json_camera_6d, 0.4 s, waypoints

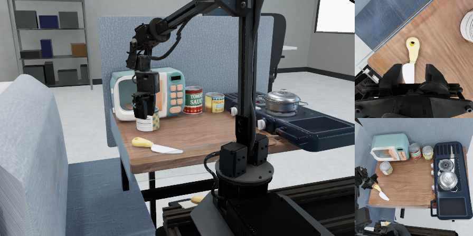R -76 -12 718, 2 95 30, 37 -29 88, 35. Camera 290, 0 -95 -30
{"arm": {"position": [-0.076, -0.012, 0.718], "rotation": [-0.929, -0.092, 0.358, 0.369, -0.289, 0.884], "gripper": 0.035}}

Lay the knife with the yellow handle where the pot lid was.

{"done": true}
